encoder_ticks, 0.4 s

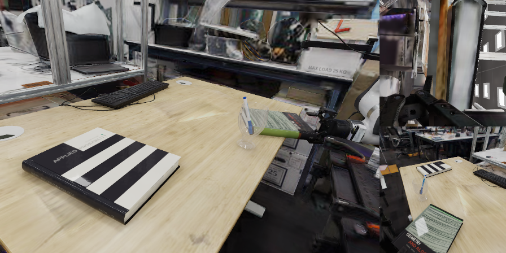R joints -100 70 11 -102 60 93 -82, 253 -379 27, 92 40 1, -3 3 100, 87. Camera 332 553 346, 36 -83 -43, -89 -44 11
910,2839,2168,889,2725,3103,1119,87

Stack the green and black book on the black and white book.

922,2856,2168,911,2726,3108,1149,87
